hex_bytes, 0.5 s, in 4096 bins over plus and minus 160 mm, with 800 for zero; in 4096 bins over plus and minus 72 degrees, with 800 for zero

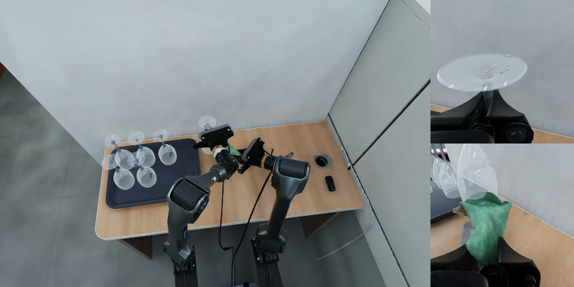R 67 982 569, -76 41 50, 55 1 83, 25. L -54 849 618, -35 19 92, 93 0 36, 7. Camera 1047, -2 84 54, 100 3 0

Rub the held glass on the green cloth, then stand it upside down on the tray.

8017F08098057FF7FDFFF7FD8607D34E68108A9FFF
